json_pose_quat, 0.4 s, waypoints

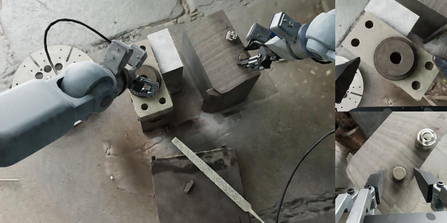R 510 -262 245, 32 38 -87, 76 -64 0, 46. L 521 15 302, 32 -38 -87, -77 -64 0, 100. Camera 141 58 1331, 25 -7 -97, -28 -96 0
{"right": {"position": [0.510, -0.262, 0.245], "rotation": [0.108, -0.877, -0.408, -0.231], "gripper": 0.046}, "left": {"position": [0.521, 0.015, 0.302], "rotation": [0.111, 0.876, -0.408, 0.233], "gripper": 0.100}}

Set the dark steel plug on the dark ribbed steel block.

{"right": {"position": [0.506, -0.267, 0.289], "gripper": 0.047}, "left": {"gripper": 0.101}}
